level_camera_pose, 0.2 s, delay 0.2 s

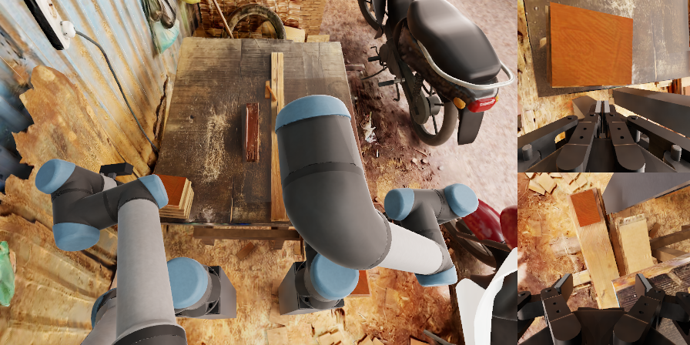R 433 885 268, -16 99 4, -95 -16 27, 72. L -321 783 306, 38 92 12, 92 -37 -11, 1. Camera 947, 1 88 48, 100 -1 0
R608721317484599504405484527072 L420696327538592512592463489001

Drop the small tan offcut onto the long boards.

R576715339495600506439493579072 L420696327538592512592463489000
